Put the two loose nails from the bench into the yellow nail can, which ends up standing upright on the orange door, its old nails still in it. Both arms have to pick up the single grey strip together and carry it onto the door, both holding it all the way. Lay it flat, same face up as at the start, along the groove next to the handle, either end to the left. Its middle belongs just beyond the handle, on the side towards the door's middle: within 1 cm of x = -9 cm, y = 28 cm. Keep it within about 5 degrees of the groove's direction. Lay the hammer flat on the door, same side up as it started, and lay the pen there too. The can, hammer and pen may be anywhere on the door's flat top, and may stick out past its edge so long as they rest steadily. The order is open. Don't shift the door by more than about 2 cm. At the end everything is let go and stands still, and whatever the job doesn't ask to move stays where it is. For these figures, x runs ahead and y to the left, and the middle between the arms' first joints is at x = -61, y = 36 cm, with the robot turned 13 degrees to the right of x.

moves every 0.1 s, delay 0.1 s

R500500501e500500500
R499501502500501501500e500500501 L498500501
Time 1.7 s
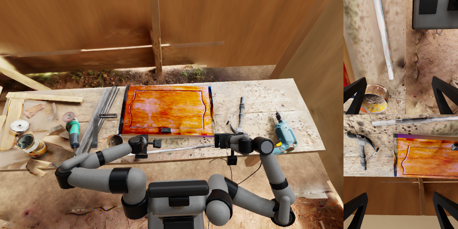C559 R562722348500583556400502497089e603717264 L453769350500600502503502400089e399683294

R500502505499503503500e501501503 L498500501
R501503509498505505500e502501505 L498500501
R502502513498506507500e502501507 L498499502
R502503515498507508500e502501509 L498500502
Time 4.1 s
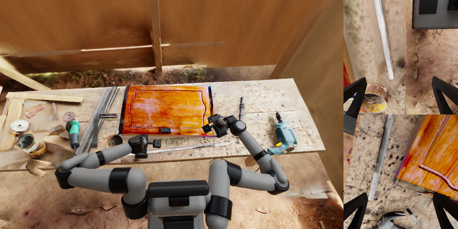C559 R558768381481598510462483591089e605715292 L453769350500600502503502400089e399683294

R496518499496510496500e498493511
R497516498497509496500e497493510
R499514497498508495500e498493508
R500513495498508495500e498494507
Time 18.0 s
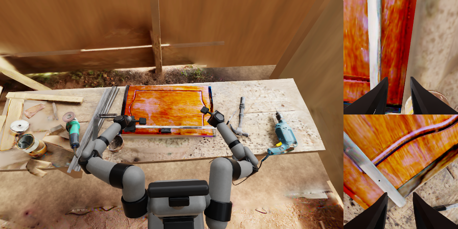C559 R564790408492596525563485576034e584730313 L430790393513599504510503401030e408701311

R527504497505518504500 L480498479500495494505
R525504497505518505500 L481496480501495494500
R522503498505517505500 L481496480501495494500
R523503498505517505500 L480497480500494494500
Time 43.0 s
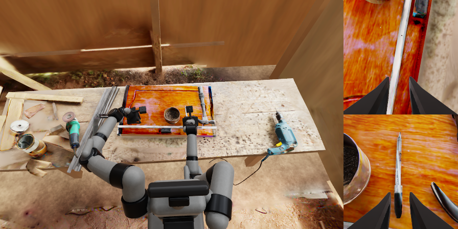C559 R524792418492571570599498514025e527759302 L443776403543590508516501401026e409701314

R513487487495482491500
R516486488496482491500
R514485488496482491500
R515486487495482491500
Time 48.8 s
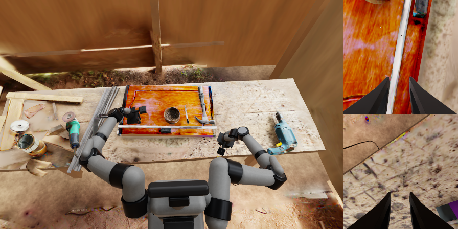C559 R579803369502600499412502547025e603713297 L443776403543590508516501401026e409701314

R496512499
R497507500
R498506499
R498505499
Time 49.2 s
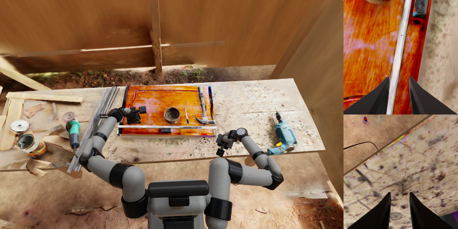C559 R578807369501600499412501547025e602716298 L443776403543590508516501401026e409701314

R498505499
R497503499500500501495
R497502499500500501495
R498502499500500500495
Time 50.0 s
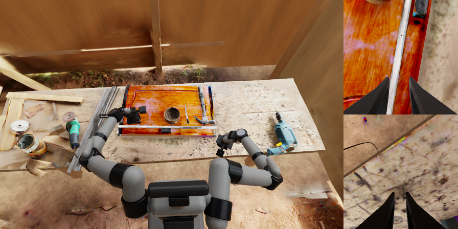C559 R578808369501600499412501547015e601717298 L443776403543590508516501401026e409701314

R499500500500500500495
R500500499500500500495
R501501499499500500495
R500501499499500500495
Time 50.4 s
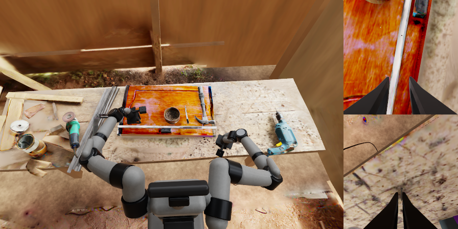C559 R578808369501600499412501547003e601718298 L443776403543590508516501401026e409701314

hold
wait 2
R499493501500500500508
R500487501
R502477499
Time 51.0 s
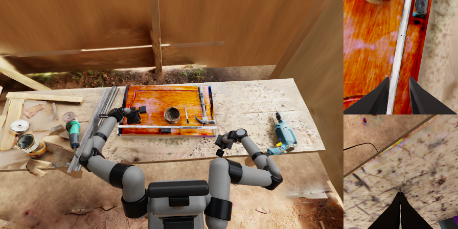C559 R577807369500600499412500547000e602717298 L443776403543590508516501401026e409701314

R505468500
R506470501
R505478501
R504490499
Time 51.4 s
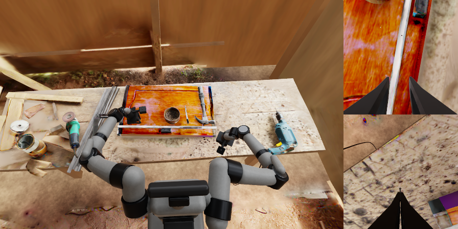C559 R577797370499600500412500547001e604710297 L443776403543590508516501401026e409701314

R502497498
R502499498
R502499499
R502500499
R502500499
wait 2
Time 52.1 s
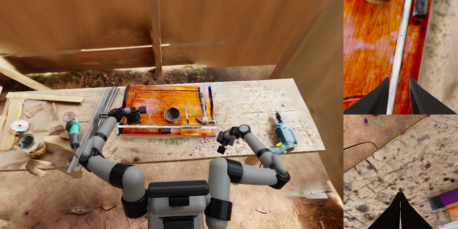C559 R577796369500600499412500547001e604708297 L443776403543590508516501401026e409701314

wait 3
R494499504501501500500
R488498509502503501500
R477495516503505502500
R469495521503506503500
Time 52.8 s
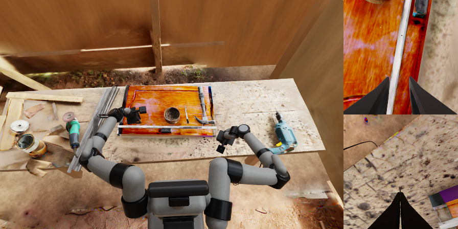C559 R577795371501600500414501550001e604709297 L443776403543590508516501401026e409701314

R468495519503504503500
R469495520503504503500
R469495522504506503500
R465494524504506503500
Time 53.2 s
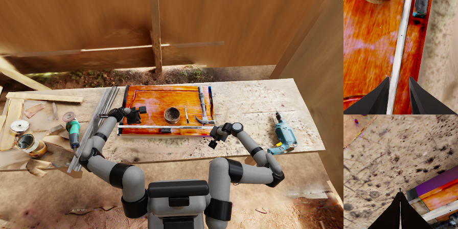C559 R566793378499600504418497557001e601714300 L443776403543590508516501401026e409701314

R465494523504505503500
R465494524504506503500
R466493524504506503500
R465494524504506503500
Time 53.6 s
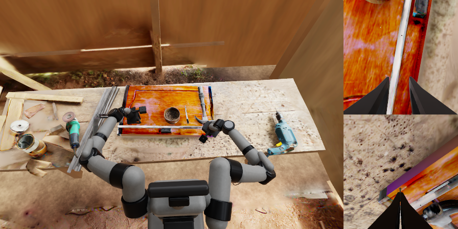C559 R553791387496600508424491565001e596721305 L443776403543590508516501401026e409701314

R466493525504506503500
R467494524504506502500
R467494524504506502500
R466493524504506503500
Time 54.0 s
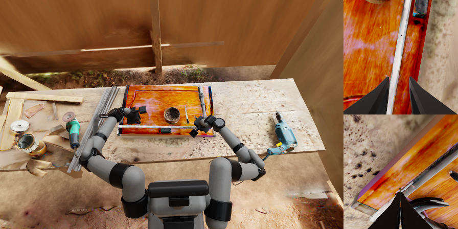C559 R540789395494599514431486571001e589727310 L443776403543590508516501401026e409701314

R466493524504506503500e480505519
R467493524504507503500e479503519
R467491525505506502500
R466491526505506503500
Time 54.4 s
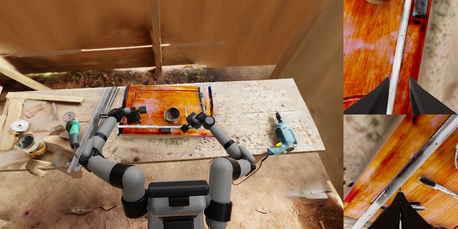C559 R528788403493598518438482577001e581730316 L443776403543590508516501401026e409701314

R465492525505506503500
R465493524504506503500
R465492523504506503500
R465491524505506503500e471496519
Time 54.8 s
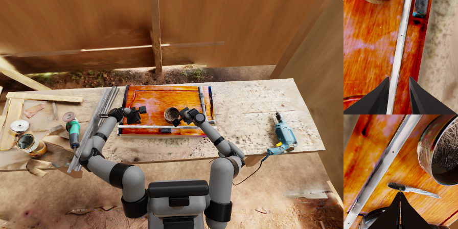C559 R516786412492597523447476581001e570733322 L443776403543590508516501401026e409701314

R464492524505506503500e470495519
R466491525505506502500
R468497523504505503500
R472503519504504503500
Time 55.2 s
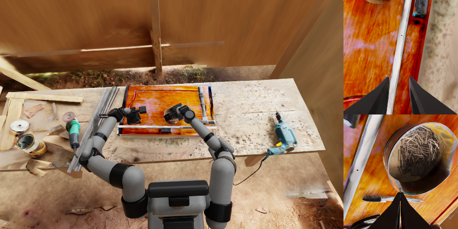C559 R504785420493596528455471585001e559732328 L443776403543590508516501401026e409701314

R480505512503503502500
R489508507
R494511504
R497512503
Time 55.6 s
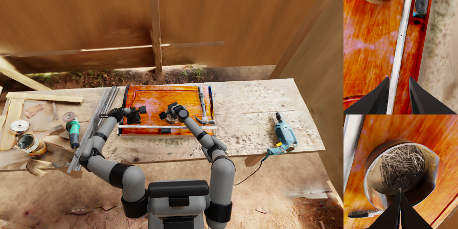C559 R498788424492595531459469585001e551732331 L443776403543590508516501401026e409701314

R496509503
R496508502
R496505501
R497504501
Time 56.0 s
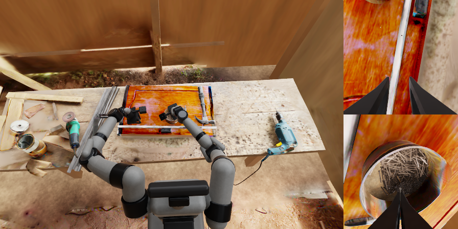C559 R498791424492595531459469585001e549732331 L443776403543590508516501401026e409701314

R497504502
R498506502
R498506501
R498505501
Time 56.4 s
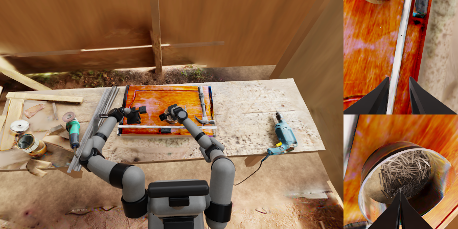C559 R498793424492595531459468585001e548732331 L443776403543590508516501401026e409701314

R497503501
R497501501
R497499502
R497499502
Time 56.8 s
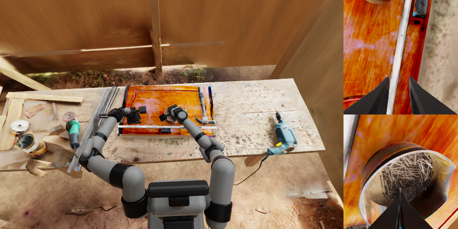C559 R498794424492595531459469586001e548732331 L443776403543590508516501401026e409701314

R497499502
R498499501
R498500501
hold
hold
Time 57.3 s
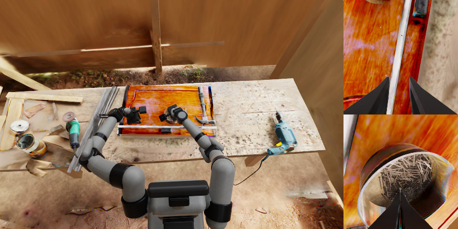C559 R497794425492594532459468585001e548732331 L443776403543590508516501401026e409701314

hold
hold
hold
R500500500500501500524
R500500500500501500524
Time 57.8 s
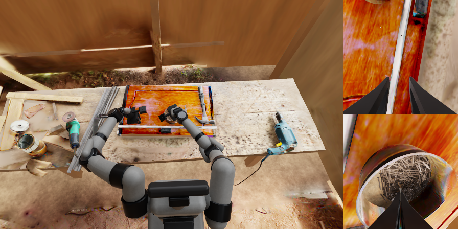C559 R497794425492594532459468585005e548732331 L443776403543590508516501401026e409701314

R500500500500500500515
hold
hold
hold
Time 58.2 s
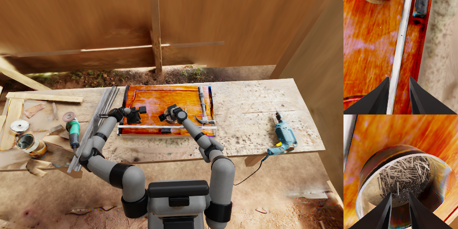C559 R497794425492594532459468585023e548733331 L443776403543590508516501401026e409701314

hold
R501493499
R501485499
R501476495500497499500
R505474490499494498500
R508480482498489497500
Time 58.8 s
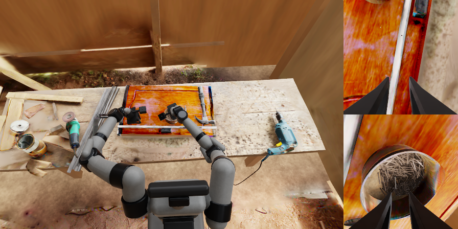C559 R496788423490594532457467584023e551732330 L443776403543590508516501401026e409701314

R510490476497485496500
R512499470497482495500
R513501469497482494500
R513501469497482494500
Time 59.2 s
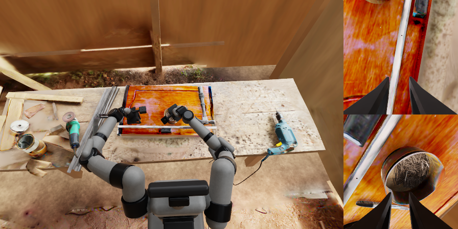C559 R499782415488595528439471573023e561730328 L443776403543590508516501401026e409701314

R512502468496481495500
R512502468496481495500
R513502469497481494500
R512500470497481494500e521481495
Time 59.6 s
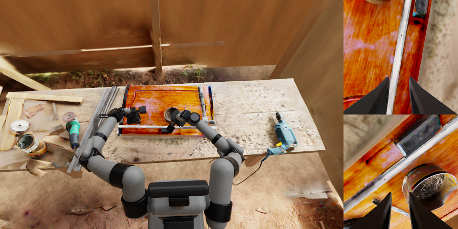C559 R503783402487597521420477555023e571727325 L443776403543590508516501401026e409701314

R512500470497482495500e520480496
R512499471498482495500
R511498471498481496500
R509500470497481496500
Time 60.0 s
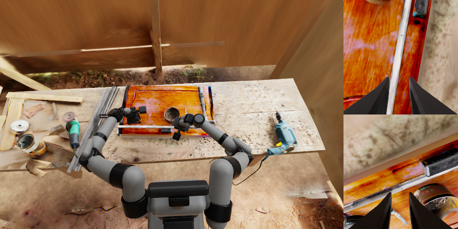C559 R507783390489598514407485532023e579721323 L443776403543590508516501401026e409701314

R510500471497481496500
R509504471497481496500
R509507472498481496500
R508513474498481495500
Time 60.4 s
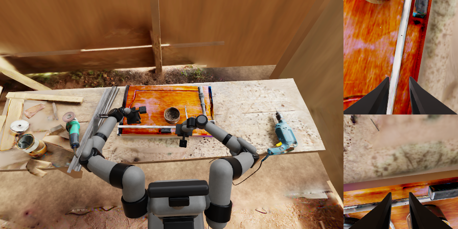C559 R511784379491599508401491506023e582717321 L443776403543590508516501401026e409701314

R509516476498481495500
R507516477497482496500
R507515480498485496500
R505512485498489497500
